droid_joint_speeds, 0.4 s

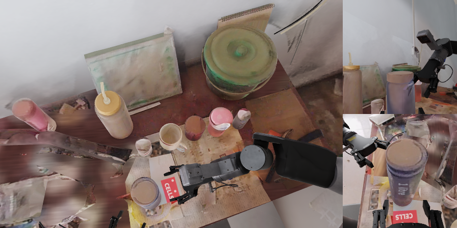R joints 25 62 -46 -133 42 36 31, 267 3 153, 10 80 -59, 99 -12 0, 64. L joints 62 49 4 -117 -27 -51 -19, 218 140 150, 68 -72 16, -73 -69 0, 64. Camera 179 38 933, 35 -13 -93, -35 -94 0

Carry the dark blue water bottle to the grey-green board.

[0.08, -0.21, -0.06, 0.02, -0.05, 0.17, -0.05, 0.10, -0.20, -0.09, 0.11, -0.03, 0.06, 0.18, 0.02, 0.11]
